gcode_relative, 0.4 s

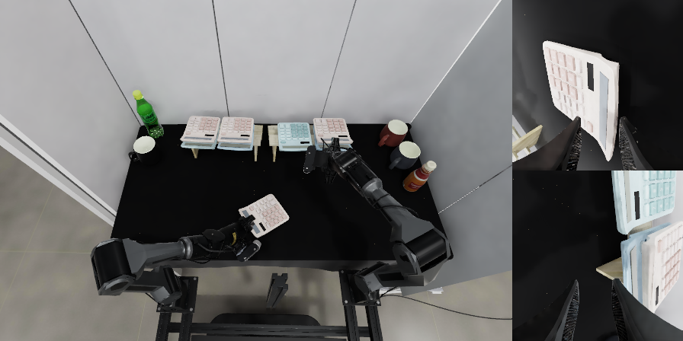R 366 -202 186, 56 0 -83, 82 -16 55, 26. L 183 66 62, 47 -42 -77, -40 68 -62, 30. Camera -128 41 985, 50 -1 -87, -3 -100 -1

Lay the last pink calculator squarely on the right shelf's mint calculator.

T1 G91 G1 X0.0 Y0.0 Z0.0 A0.0 B0.0 C0.0 S27.4
T2 G91 G1 X8.8 Y-9.0 Z-14.1 A-0.3 B-0.4 C-0.2 S29.4
